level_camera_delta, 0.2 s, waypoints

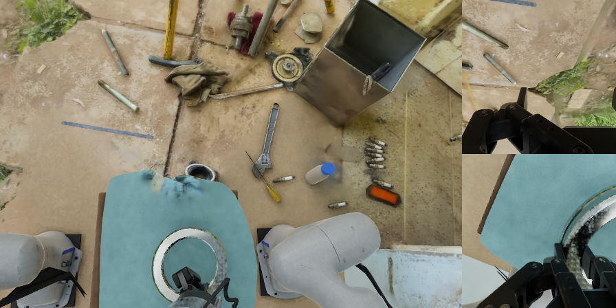R 20 609 -93, 15 98 10, -52 -1 85, 23. L -500 641 305, -2 88 48, -100 -1 -2, 88. Camera 1029, 10 96 27, 99 -11 0

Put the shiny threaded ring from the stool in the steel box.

R537462530505520501477
